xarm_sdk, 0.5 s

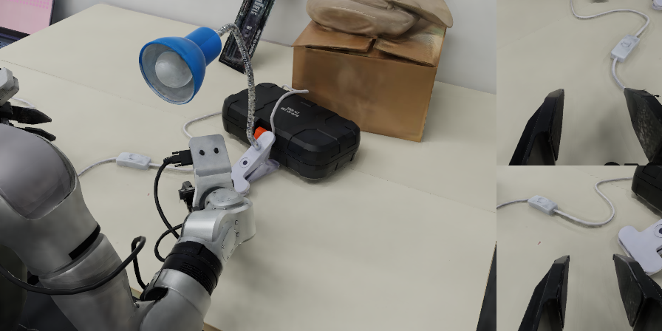R 318 -114 63, 62 69 -38, 74 -67 -2, 37. L 311 198 73, 72 -55 -42, -64 -77 -7, 51. Camera -216 -490 587, 70 38 -60, 48 -88 0
right.set_servo_cartesian([318.0, -113.5, 63.0, -177.6, -67.9, 45.3])
right.set_gripper_position(383)
left.set_servo_cartesian([311.2, 197.6, 73.1, -170.2, -64.9, -48.4])
left.set_gripper_position(522)

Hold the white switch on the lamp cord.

right.set_servo_cartesian([327.5, -52.0, 51.0, -178.5, -61.9, 45.2])
right.set_gripper_position(0)
left.set_servo_cartesian([332.3, 168.6, 62.8, -173.9, -60.7, -58.9])
left.set_gripper_position(514)
